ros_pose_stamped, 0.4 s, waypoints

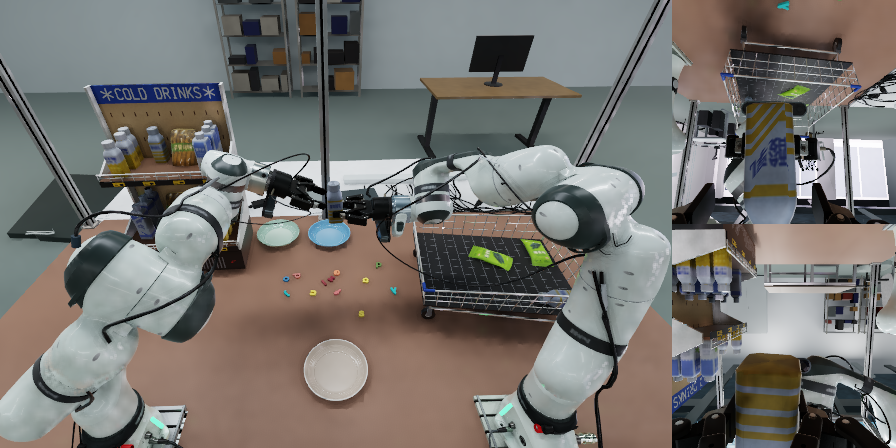R 473 -21 407, 1 100 0, -100 1 0, 47. L 470 12 449, -2 -92 -38, 100 -1 -2, 80. Camera -361 8 996, 79 -3 -61, -4 -100 0
right_pose: {position: {x: 0.4731, y: -0.0214, z: 0.4071}, orientation: {x: -0.496, y: 0.505, z: 0.497, w: 0.503}}
right_gripper: {position: 0.0471}
left_pose: {position: {x: 0.4703, y: 0.0121, z: 0.4491}, orientation: {x: 0.589, y: 0.587, z: -0.400, w: 0.386}}
left_gripper: {position: 0.0796}

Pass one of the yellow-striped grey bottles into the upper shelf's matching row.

right_pose: {position: {x: 0.4731, y: -0.0214, z: 0.4071}, orientation: {x: -0.497, y: 0.504, z: 0.496, w: 0.503}}
right_gripper: {position: 0.0113}
left_pose: {position: {x: 0.4763, y: -0.0262, z: 0.4387}, orientation: {x: 0.575, y: 0.590, z: -0.414, w: 0.387}}
